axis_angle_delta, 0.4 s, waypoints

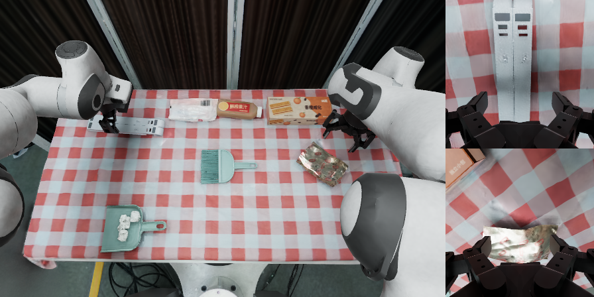R 553 -400 88, -24 15 -96, -54 -84 0, 78. L 630 317 72, -1 2 -100, -100 7 1, 85. Camera 187 -48 897, 39 2 -92, 2 -100 -1

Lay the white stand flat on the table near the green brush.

right position: 0.0 0.0 0.0; gripper: 7.8
left position: 1.1 -0.3 -5.6; rotation: -0.87 -0.34 0.36 1.5; gripper: 8.5
